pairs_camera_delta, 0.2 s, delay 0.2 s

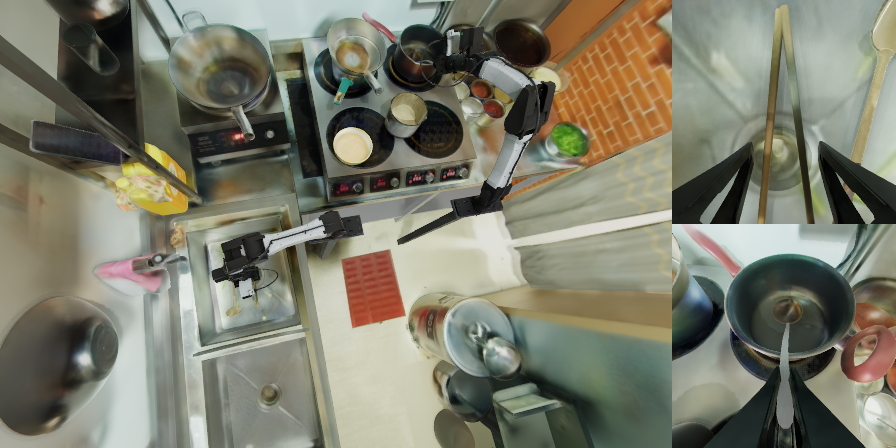R 411 -654 1029, -28 -50 82, 94 -29 15, 11. L -409 272 1206, -1 51 86, -94 28 -18, 68. Camera 1288, 9 -23 -97

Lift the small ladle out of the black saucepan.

R: position x=+3 y=+1 z=-13 rotation rx=-0.1 ry=+0.5 rz=-0.1 grip=-11 | L: position x=+1 y=-4 z=-17 rotation rx=+0.4 ry=-0.2 rz=+0.1 grip=+2
